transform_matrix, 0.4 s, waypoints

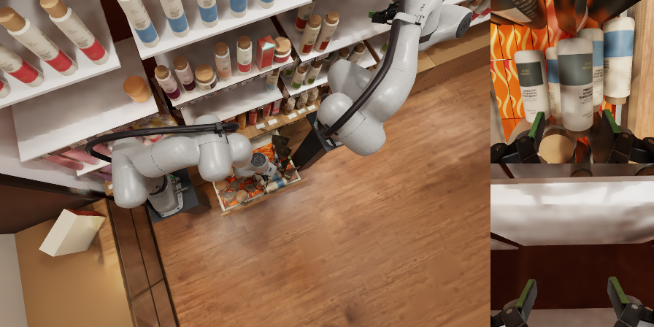R 246 -680 393, 85 0 -53, -1 100 -1, 91. L -90 -54 -206, 0 -14 -99, -100 1 0, 76. Camera -318 148 1120, 23 -9 -97, -38 -92 -1
right matrix: -0.529 -0.008 0.848 0.246 -0.015 1.000 0.001 -0.680 -0.848 -0.012 -0.529 0.393; gripper: 0.091
left matrix: -0.009 -1.000 -0.004 -0.090 -0.990 0.010 -0.140 -0.054 0.140 0.003 -0.990 -0.206; gripper: 0.076

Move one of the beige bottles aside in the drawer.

left matrix: 0.000 -1.000 0.000 -0.097 -0.989 0.000 -0.150 -0.056 0.150 0.000 -0.989 -0.276
